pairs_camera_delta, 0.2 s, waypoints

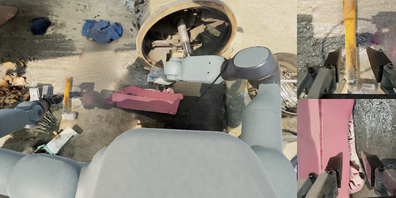R 43 -71 1151, -24 20 95, 8 -97 22, 29. L -491 -18 1099, 0 -25 97, 100 -2 0, 37. Camera 1187, 0 -22 -97

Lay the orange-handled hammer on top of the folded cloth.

R: position x=-1 y=+2 z=-1 rotation rx=-0.4 ry=+0.1 rz=+0.2 grip=+1 | L: position x=+1 y=+0 z=+1 rotation rx=+0.0 ry=+0.0 rz=-0.1 grip=+1
